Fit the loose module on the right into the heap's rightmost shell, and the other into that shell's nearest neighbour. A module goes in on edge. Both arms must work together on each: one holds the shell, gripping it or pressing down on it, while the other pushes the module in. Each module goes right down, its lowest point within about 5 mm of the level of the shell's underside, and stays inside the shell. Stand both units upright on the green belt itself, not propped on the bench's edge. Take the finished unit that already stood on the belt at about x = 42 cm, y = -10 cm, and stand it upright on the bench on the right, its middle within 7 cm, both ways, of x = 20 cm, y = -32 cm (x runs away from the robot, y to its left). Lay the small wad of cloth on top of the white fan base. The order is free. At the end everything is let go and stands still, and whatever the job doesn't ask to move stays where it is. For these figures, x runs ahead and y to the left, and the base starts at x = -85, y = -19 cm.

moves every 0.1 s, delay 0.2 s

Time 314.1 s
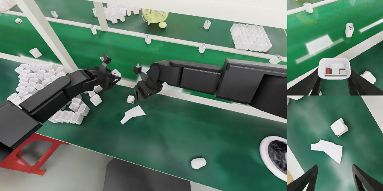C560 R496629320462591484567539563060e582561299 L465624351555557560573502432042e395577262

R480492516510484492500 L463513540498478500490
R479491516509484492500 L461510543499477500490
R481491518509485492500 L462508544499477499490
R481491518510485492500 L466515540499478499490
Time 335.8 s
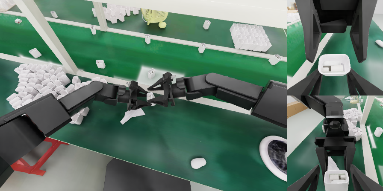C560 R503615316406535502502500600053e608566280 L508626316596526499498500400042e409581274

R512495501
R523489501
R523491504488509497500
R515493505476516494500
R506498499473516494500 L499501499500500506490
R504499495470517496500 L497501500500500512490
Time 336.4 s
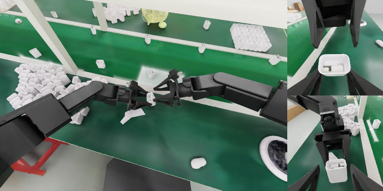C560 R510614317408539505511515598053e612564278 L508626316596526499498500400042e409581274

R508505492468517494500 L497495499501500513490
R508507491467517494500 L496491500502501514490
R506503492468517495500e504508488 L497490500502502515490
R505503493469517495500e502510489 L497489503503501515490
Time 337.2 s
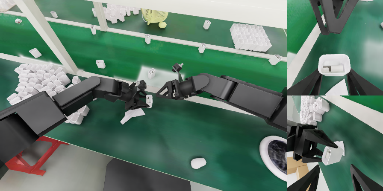C560 R516619317422562506562574526053e615566273 L505629315582558499500498400042e407578274

R489499499489506500500 L500493504
R486504501 L500493504
R486511501e487515498 L500494504
R489515501e488516497 L500496502
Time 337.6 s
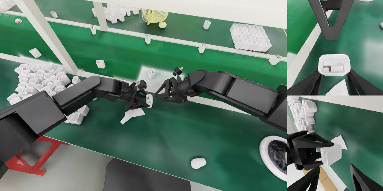C560 R514620316425566501566575499053e612568274 L505628315582558499500498400042e407578275

R492515497
R497513498
R501512499
R500514497
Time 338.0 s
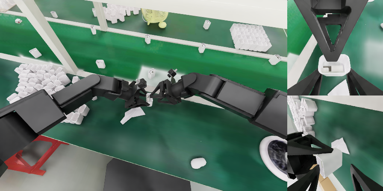C560 R510624317424565501565576500053e608572275 L505627316582558499499499400042e407577275

R499510496
R499506496
R500504496
R500504496
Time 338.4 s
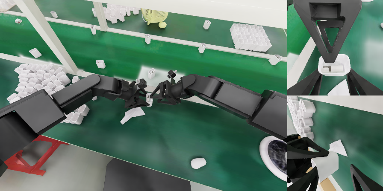C560 R510627318424565501565576500054e607573274 L505627316582558499499499400042e407577275

R500504496
R500504496
R500503497
R500502498
R500502499
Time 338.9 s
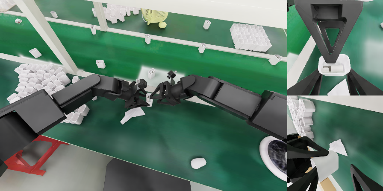C560 R510627317424565501565576500054e607574274 L505627316581558499499499400042e407577275

R500502499
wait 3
R508491501500500500513
R516481502500500500513
R516479512507497498508
R512480523514495497500
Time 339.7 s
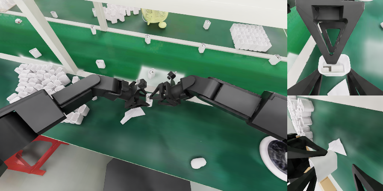C560 R511628316425566500566575499062e607573274 L505627316581558499499499400042e406577275

R505485535518494495500 L485496501500491500490
R504490538518493494500 L470490503500482500490
R502494538517493494500 L463494509500477500490
R497494536517493494500 L469504514498476500490
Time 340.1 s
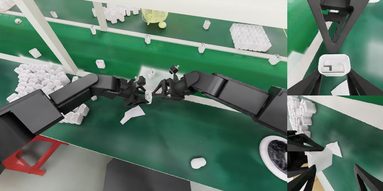C560 R515625322428570505569570516066e609570276 L502624320581558508509501400042e404577273

R496493537518493494500 L479506528498475499490
R497491538518493495500e488493516 L481506538499474499490
R499492538517494495500e489493514 L481510541498473499490
R498492538517494495500 L484514541497473498490
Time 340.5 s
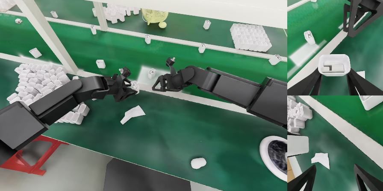C560 R515627333435575514573557539066e606567282 L488622332572558538545503411042e398578264

R499489541518493494500 L482518541497472499490
R498489540518493494500 L480519542497472499490e530524499
R498491539518494495500 L481519542497473499490e534523503
R498492537517493495500 L480520542497472499490
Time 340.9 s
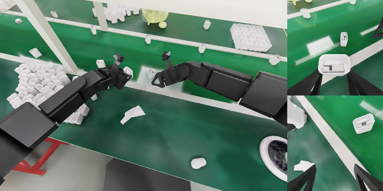C560 R515628342439576522572542555066e602566286 L480622350555556562573503432042e402583263

R499492538517493494500 L483523538497473500490
R500490540518494494500 L485522537497474499490
R499491537518494494500e486492513 L495526530498486499490
R499493533517493494500 L499535522498497500490
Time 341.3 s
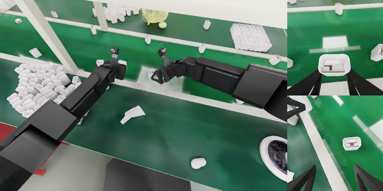C560 R514630355443574535567518572066e596563292 L471628369524557579595501470042e416590267

R495502527510497498500 L495542511496499502490
R495510524505500499500 L496542504496498502490
R497504517 L503531499497499501490
R500495512 L506524497497500500490
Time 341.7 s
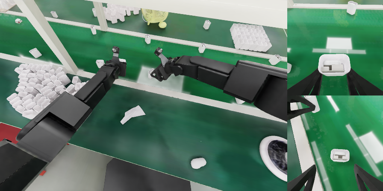C560 R513634364444571543562501579066e590563295 L468637378518556581598501478042e425590273

R501489509 L506518498
R501489509 L505518498
R500488508 L506513497
R500488508 L507509497
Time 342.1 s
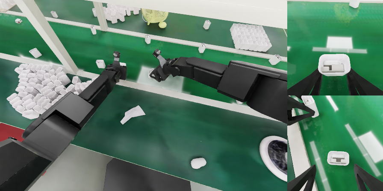C560 R513637365445572543562500578066e586564296 L468644378517556581598500479042e427590274

R500488508 L507506497
R499490507 L507506497
R499495503 L507506497
R500498501 L507506497
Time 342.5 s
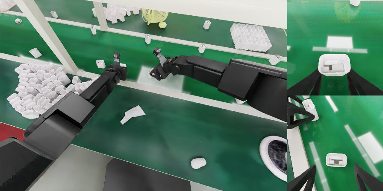C560 R513635366445571544562499578066e586563297 L468645378517557581598500479042e428590275

L505505498
L503503499
hold
hold
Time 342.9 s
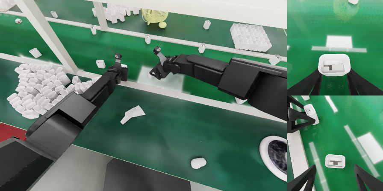C560 R513634367445571545562499578066e586562297 L469646378518557580598500478042e429590275

hold
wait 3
R497508502499505500500 L500500500500500500526
R494515505499510500500 L500500500500500500526
R489522501498506500500 L500500500500500500519
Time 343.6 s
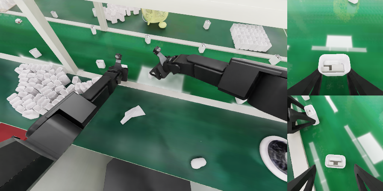C560 R513634367445571544562499578066e586562297 L470646378518558580598500478042e429590275

R485528493497501501500
R492534493497501500500 L498492493
R498536494497501499500 L497483487
R500528493497501498500 L499472483
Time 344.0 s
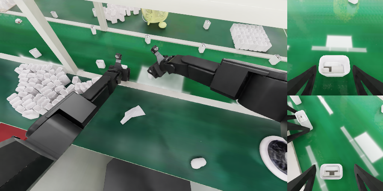C560 R510637372448569550568498573066e581564298 L470646378517558579598500478066e428591275

R499520491497501498500 L492478475
R498514490 L490479471
R497513490 L491476472
R497513490 L492476477
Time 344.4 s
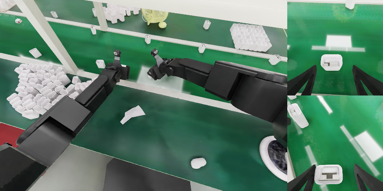C560 R511641373449570550569498572066e577566298 L470637372518558579598500478066e424592270

R497513490 L494486486
R497511491 L493491487
R497506495 L491493485
R499501499 L490492484
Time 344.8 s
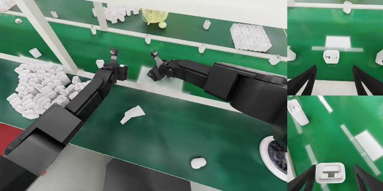C560 R510644371449571549569499572066e576567298 L469629366519557580597499477066e418593264

L490494486
L491495488
L491496489
L491497489
